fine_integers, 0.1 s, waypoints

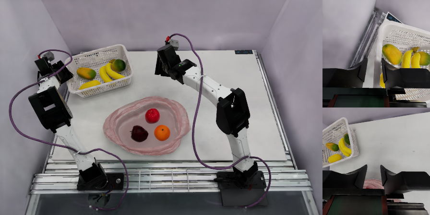R 484 27 187, 77 23 -60, 7 -96 -28, 44. L 543 549 84, 78 14 -60, 38 -88 28, 44. Camera -181 10 958, 51 3 -86, -1 -100 -3
48363,2650,18714,-25794,889,-12277,4422,54339,54918,8368,26409,7317,13554,4399

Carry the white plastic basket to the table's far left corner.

48408,2650,18675,-25781,1010,-12277,4452,54501,54581,8877,26278,6888,13658,4372
